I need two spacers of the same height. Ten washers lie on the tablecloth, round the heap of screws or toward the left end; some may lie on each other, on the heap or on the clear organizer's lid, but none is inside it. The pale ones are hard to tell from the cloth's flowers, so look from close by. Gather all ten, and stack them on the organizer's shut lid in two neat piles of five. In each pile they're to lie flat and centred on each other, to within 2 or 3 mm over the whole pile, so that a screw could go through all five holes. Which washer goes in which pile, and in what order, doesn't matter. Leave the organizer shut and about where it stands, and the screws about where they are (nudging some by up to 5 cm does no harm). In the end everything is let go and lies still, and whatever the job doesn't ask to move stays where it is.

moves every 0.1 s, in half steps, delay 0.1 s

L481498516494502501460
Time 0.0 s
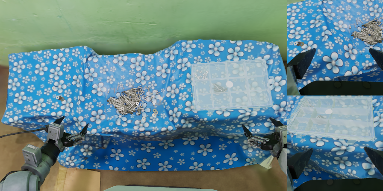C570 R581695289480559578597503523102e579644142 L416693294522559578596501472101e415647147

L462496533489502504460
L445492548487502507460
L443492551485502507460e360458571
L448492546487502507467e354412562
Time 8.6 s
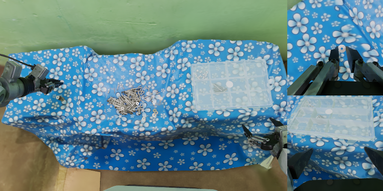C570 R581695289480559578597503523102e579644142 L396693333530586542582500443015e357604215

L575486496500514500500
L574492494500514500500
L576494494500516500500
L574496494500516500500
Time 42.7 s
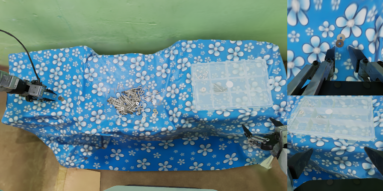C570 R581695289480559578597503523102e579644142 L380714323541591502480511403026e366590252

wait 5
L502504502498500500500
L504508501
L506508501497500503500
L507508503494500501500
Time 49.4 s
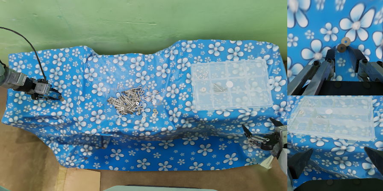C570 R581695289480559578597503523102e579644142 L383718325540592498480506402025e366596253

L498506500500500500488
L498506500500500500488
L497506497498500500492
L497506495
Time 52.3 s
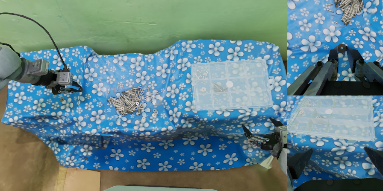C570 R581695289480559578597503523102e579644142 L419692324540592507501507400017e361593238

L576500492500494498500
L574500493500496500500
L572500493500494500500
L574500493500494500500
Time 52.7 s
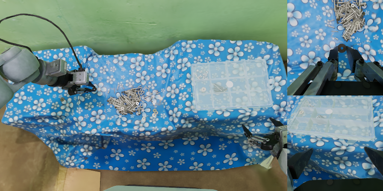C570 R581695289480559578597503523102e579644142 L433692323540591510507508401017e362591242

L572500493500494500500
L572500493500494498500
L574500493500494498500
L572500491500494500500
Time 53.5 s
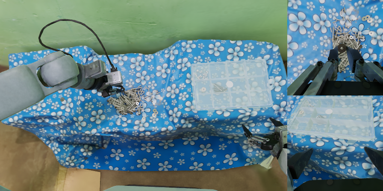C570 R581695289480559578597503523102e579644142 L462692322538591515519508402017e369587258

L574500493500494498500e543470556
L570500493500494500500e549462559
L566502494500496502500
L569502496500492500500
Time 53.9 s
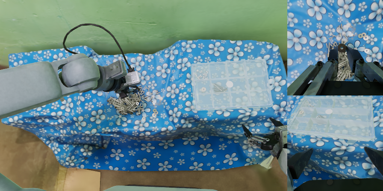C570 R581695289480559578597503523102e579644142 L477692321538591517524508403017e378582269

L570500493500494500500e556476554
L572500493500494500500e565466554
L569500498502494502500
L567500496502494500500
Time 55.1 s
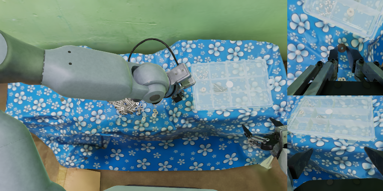C570 R581695289480559578597503523102e579644142 L519693319535591523541508409017e419572294

L553506497500496500500
L543504501502496500500
L527502502
L520506500500498498500
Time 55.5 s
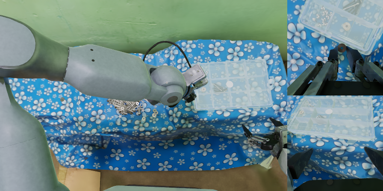C570 R581695289480559578597503523102e579644142 L528694319534591526544509411017e429573297

L521508502500496498500
L520510500
L516506499
L512506499500496500500
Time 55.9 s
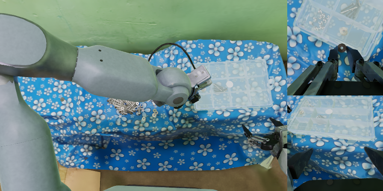C570 R581695289480559578597503523102e579644142 L531696319534590526546508411017e432575299

L514504499
L514504499
L515504501e502522508
L511504502e497524507
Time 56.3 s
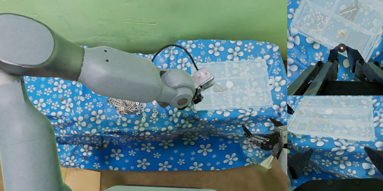C570 R581695289480559578597503523102e579644142 L533697319533591527547509412017e434576300

L506502501
hold
hold
hold
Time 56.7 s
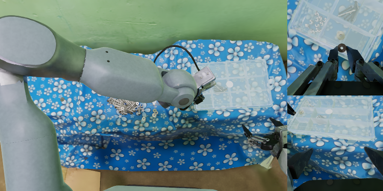C570 R581695289480559578597503523102e579644142 L534697319533590526547508412017e434579300

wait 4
L509500504
L516500509
L518500508
L513500505
L513500503e501514504
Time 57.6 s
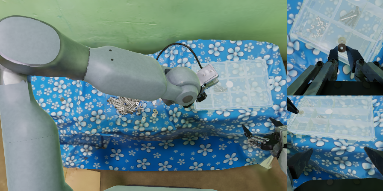C570 R581695289480559578597503523102e579644142 L537697321533590527547509412017e436580301

L513502501500498498500e501516504
L513502503
L511500506
L509500502
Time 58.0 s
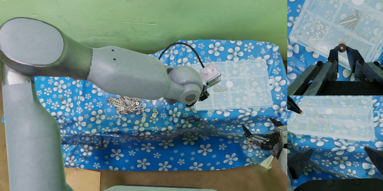C570 R581695289480559578597503523102e579644142 L539697322534590527548509413017e436582301

L504500499
L501502496
L501502496
L501502496
L501500496
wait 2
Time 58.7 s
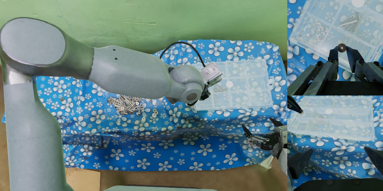C570 R581695289480559578597503523102e579644142 L539697322534590527548508413017e437582301

hold
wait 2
L500500502500500500514
L500500502500500500506
hold
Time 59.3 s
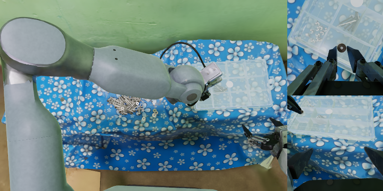C570 R581695289480559578597503523102e579644142 L540697322534590527548508413023e437582301

hold
hold
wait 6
L500490498500500500505
L501480496500500500505
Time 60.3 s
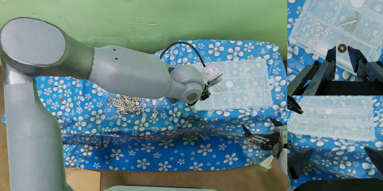C570 R581695289480559578597503523102e579644142 L540697322534590527548508413024e436581301

L475470497500502500500
L449468499500504500500
L431478502502504500500
L428490497500504500500
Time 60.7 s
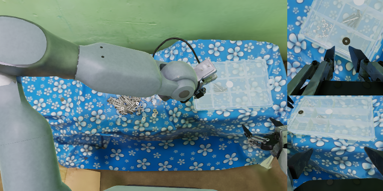C570 R581695289480559578597503523102e579644142 L533692322534590527546509412028e430577299

L427496493498504500500
L430496496e453460469
L427500495500504500500e458454468
L424500500
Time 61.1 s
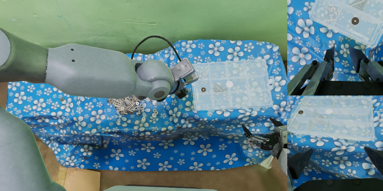C570 R581695289480559578597503523102e579644142 L519691322536590525543508410028e417572294

L424502498500504500500
L428500497
L428502497498502500500e462470463
L430502496498504502500e467464462
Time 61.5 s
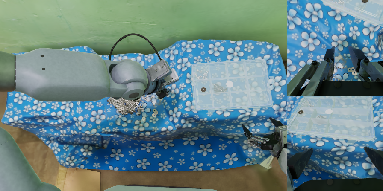C570 R581695289480559578597503523102e579644142 L504691322537590525541508409028e405569287

L425500502
L426500499500502500500
L428500497
L428500499500502498500e458484456
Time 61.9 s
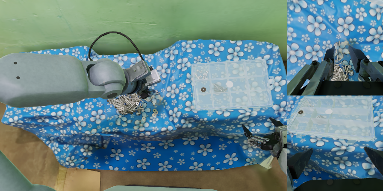C570 R581695289480559578597503523102e579644142 L489691322536590524537509408028e397565279

L430500498500504500500e464484456
L426500499
L428500499500502500500
L430500498500504498500
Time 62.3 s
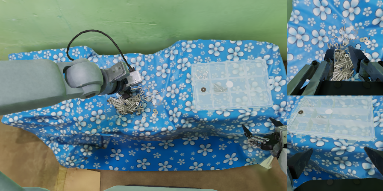C570 R581695289480559578597503523102e579644142 L474691322537590522534509407028e388563269

L429500501
L427498503500502500500
L429498503
L429498505502502500500
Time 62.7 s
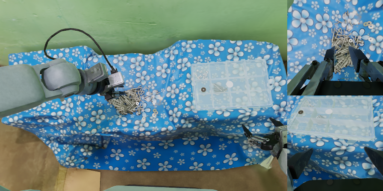C570 R581695289480559578597503523102e579644142 L460691321538590521531509405028e380563260

L427500503
L429500503500502498500
L429500503500502498500
L426498506502502500500e468522454
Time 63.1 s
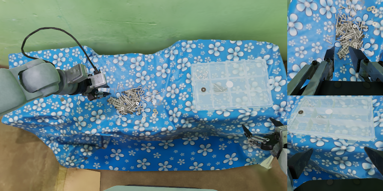C570 R581695289480559578597503523102e579644142 L446691321539590520528509405028e374565250

L427498505502502500500e470524453
L430498507500502500500
L427498505500502500500
L427500505502502500500
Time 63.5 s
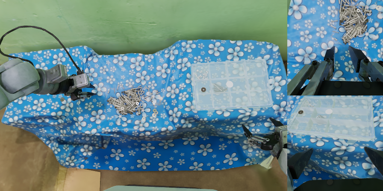C570 R581695289480559578597503523102e579644142 L431691321539590518525509404028e369568242

L427502503
L427500503500502500500e484520471
L427500503500504500500e484522473
L430508507
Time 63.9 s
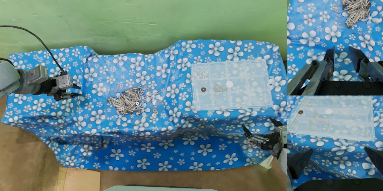C570 R581695289480559578597503523102e579644142 L416691321539590517522509403028e367570237

L427516505502502500500
L429520501
L433528502500502500500
L437538503500504500500
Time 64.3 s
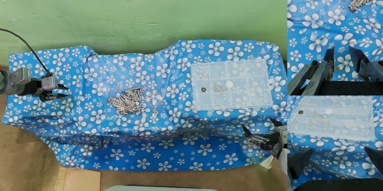C570 R581695289480559578597503523102e579644142 L402694321540590517520510402028e365574235

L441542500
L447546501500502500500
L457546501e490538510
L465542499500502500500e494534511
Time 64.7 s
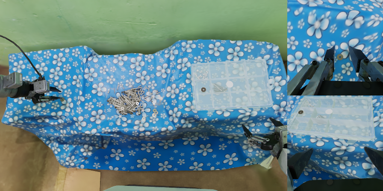C570 R581695289480559578597503523102e579644142 L391702322540590516517510402028e363580237

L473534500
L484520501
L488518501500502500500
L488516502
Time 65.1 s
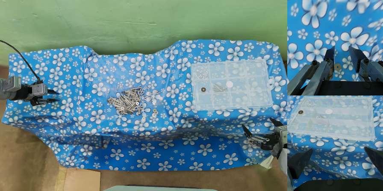C570 R581695289480559578597503523102e579644142 L386708321540590516516510402028e363584239

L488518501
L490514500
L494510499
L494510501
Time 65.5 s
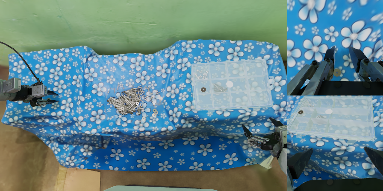C570 R581695289480559578597503523102e579644142 L384711321540590515515510402028e363585241

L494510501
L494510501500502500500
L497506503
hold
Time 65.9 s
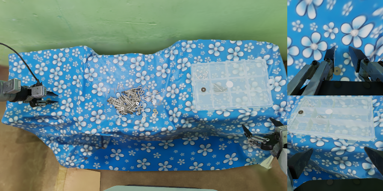C570 R581695289480559578597503523102e579644142 L382713321540590515515510402028e363586242

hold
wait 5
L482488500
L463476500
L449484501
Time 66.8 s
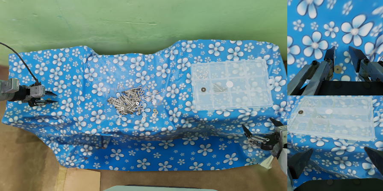C570 R581695289480559578597503523102e579644142 L381712321541590514514509401028e363586242

L451496500500498502500
L456504497
L467502499
L481502498
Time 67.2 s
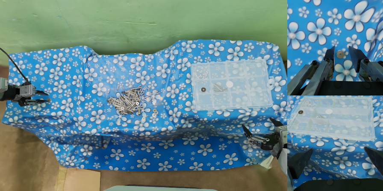C570 R581695289480559578597503523102e579644142 L372710321540590515514510402028e363586242

L485506499
L487510499
L485512497498500502500
L487510499
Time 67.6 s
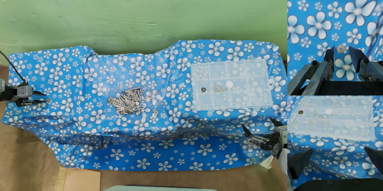C570 R581695289480559578597503523102e579644142 L369712321540591515515510402028e363587243

L490506500
L488508501e497512497
L488508501e497512497
L491508498
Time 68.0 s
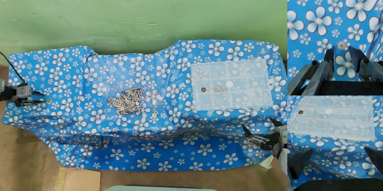C570 R581695289480559578597503523102e579644142 L367713322539591515514510401028e363588244

L495504497
hold
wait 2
L502504500498500500500
L504508501496500501500
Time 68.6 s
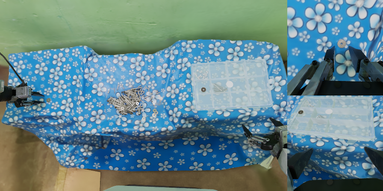C570 R581695289480559578597503523102e579644142 L366714321539591514514509401028e363589245

L504510501494500501500
L504510501
L504512499494500501500
L504512501
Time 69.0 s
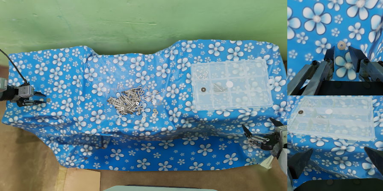C570 R581695289480559578597503523102e579644142 L367716322539591512514506401028e364589248

L505510503494500499500
L502508500
L498506500e498510498
L500506498e494510493
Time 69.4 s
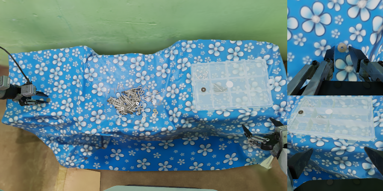C570 R581695289480559578597503523102e579644142 L368717322539592509514503401028e366590252

L498506500
L498508500
L496508501
L500500500
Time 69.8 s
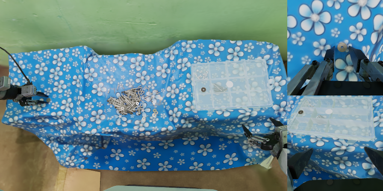C570 R581695289480559578597503523102e579644142 L368718322540591509514503401028e365591251

L500500500
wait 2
L498504498
L496506499
L496506499500500500486
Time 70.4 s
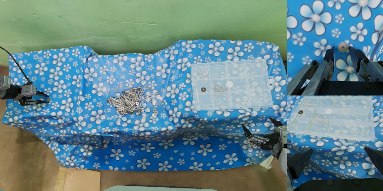C570 R581695289480559578597503523102e579644142 L368718323540591509514503401028e365591252

L498506498500500500486
L497506495498500500491
L499506494
L499506494
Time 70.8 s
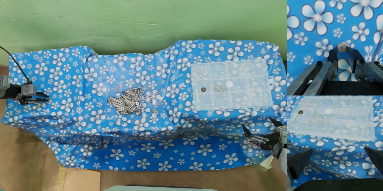C570 R581695289480559578597503523102e579644142 L368718323540591509514504401018e366592252

L498506492
L498506492500500500506
L499506494
L499506494
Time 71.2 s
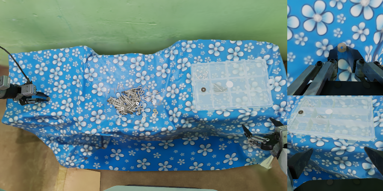C570 R581695289480559578597503523102e579644142 L368718323540591510514504401018e366592252

L498506492
L498506492
L499506494
L498506492
L498504492
L498492492
L498478492
L516456499
L535444501500496500500
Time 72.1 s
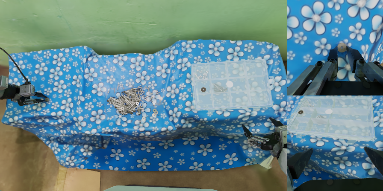C570 R581695289480559578597503523102e579644142 L368716322540591509515503401018e365590249

L558428502
L570418502502496498500
L585420505503496497500e479512421
L593430503504496499500e480526426
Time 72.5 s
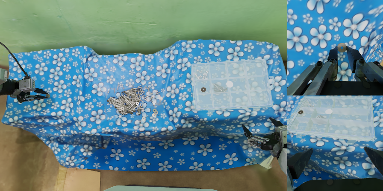C570 R581695289480559578597503523102e579644142 L377702322538592510519503402018e362587238

L595448504505498497500
L586464502503500497500
L575478496502498498500
L575486496
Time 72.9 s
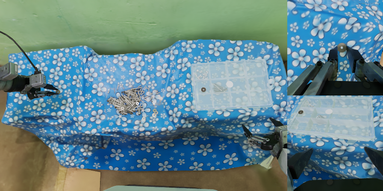C570 R581695289480559578597503523102e579644142 L394693322539591513522504403018e359591228

L577494496502498500500
L574498494
L576498494500498500500
L574500494
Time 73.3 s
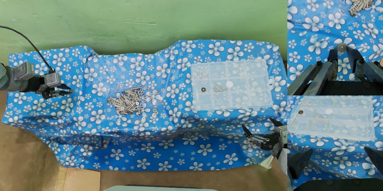C570 R581695289480559578597503523102e579644142 L409692322538591515525505403018e359590229

L576500492500498500500
L574502493
L576502492500500500500
L572502493500498500500
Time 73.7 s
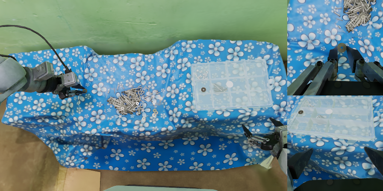C570 R581695289480559578597503523102e579644142 L423691322538591517528506404018e361586234

L574502491
L576502492498498500500
L574502493
L572502491500500500500
